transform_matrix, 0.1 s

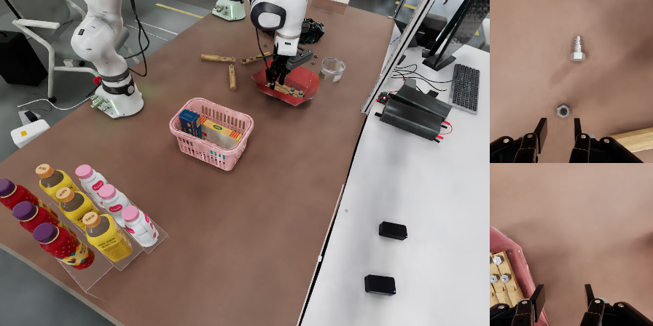R 598 -248 180, -1 0 -100, -37 -93 1, 50. L 480 217 64, 0 0 -100, -70 -72 0, 36. Camera 847 -1137 852, -22 55 -80, 89 45 6
right matrix: 0.930 -0.368 -0.006 0.598 -0.368 -0.930 -0.004 -0.248 -0.004 0.006 -1.000 0.180; gripper: 0.050
left matrix: 0.717 -0.697 0.002 0.480 -0.697 -0.717 0.004 0.217 -0.002 -0.004 -1.000 0.064; gripper: 0.036

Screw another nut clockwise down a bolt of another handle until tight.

right matrix: 0.930 -0.369 -0.006 0.598 -0.369 -0.930 -0.005 -0.248 -0.004 0.007 -1.000 0.180
left matrix: 0.712 -0.703 0.001 0.479 -0.703 -0.712 0.004 0.218 -0.002 -0.004 -1.000 0.039; gripper: 0.044
